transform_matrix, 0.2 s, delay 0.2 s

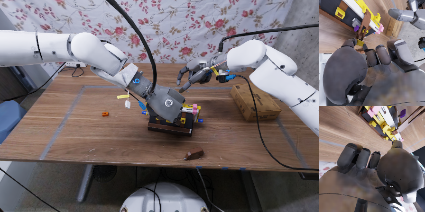R 543 -60 193, -21 49 -85, -97 -3 22, 52, tips -46 -130 238, -45 -194 239, -13 -138 139, 5 -143 129, 24 -149 124. L 409 -8 157, 47 -14 -87, -22 -98 4, 21, tips -54 152 223, -54 183 224, -25 148 130, -6 153 123, 13 163 111. Camera 39 18 617, 69 2 -73, 1 -100 -1
right matrix: -0.082 -0.974 -0.210 0.543 -0.873 -0.032 0.487 -0.060 -0.481 0.223 -0.848 0.193; gripper: 0.052; thumb: -0.046 -0.130 0.238; index: -0.045 -0.194 0.239; middle: -0.013 -0.138 0.139; ring: 0.005 -0.143 0.129; little: 0.024 -0.149 0.124
left matrix: 0.856 -0.216 0.470 0.409 -0.171 -0.976 -0.137 -0.008 0.488 0.036 -0.872 0.157; gripper: 0.021; thumb: -0.054 0.152 0.223; index: -0.054 0.183 0.224; middle: -0.025 0.148 0.130; ring: -0.006 0.153 0.123; little: 0.013 0.163 0.111

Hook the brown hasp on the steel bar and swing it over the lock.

right matrix: -0.082 -0.974 -0.211 0.544 -0.873 -0.032 0.487 -0.060 -0.481 0.224 -0.848 0.193; gripper: 0.054; middle: -0.013 -0.139 0.139; ring: 0.005 -0.144 0.129
left matrix: 0.676 -0.223 0.703 0.403 -0.134 -0.974 -0.180 -0.005 0.725 0.027 -0.688 0.127; gripper: 0.000
